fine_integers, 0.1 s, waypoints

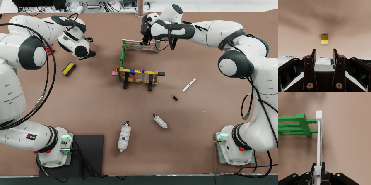R 633 2 100, 5 51 -86, 99 -11 0, 15. L 698 430 50, 73 24 -64, -31 95 1, 40. Camera -85 30 1055, 34 0 -94, -1 -100 0
63264,216,10003,-20329,-18173,-5575,1491,69776,43003,5033,-3545,22465,1767,3988

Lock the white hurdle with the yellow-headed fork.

62535,218,10024,-20400,-18180,-5522,0,69775,42963,5081,-3587,22455,1767,3984
